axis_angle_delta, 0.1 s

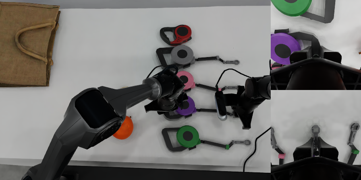R 274 -262 23, -4 0 -100, -100 -1 4, 9. L 279 -12 34, -1 4 -100, -34 94 4, 19. Camera 10 15 864, 38 9 -92, 5 -100 -7

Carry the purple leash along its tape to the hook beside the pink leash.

right position: 0.7 0.1 -0.4; rotation: 0.04 -0.98 -0.19 1.0; gripper: 0.0
left position: -0.2 -0.6 -0.8; rotation: -0.87 -0.11 -0.47 1.0; gripper: 0.0
